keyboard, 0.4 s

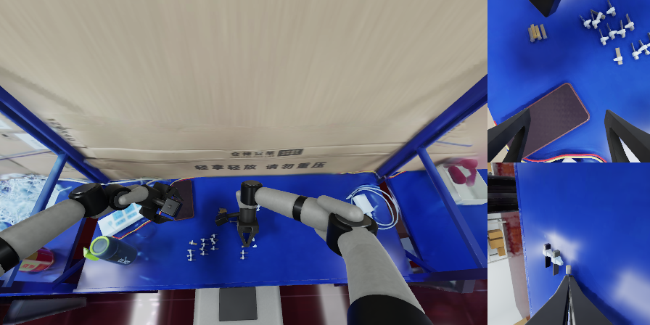R 20 789 138, -3 63 -78, -5 77 63, 0. L -213 675 224, 47 88 -2, -38 18 -91, 65. Camera 800, 1 86 51, 100 -1 0

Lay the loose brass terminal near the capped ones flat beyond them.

R> x1
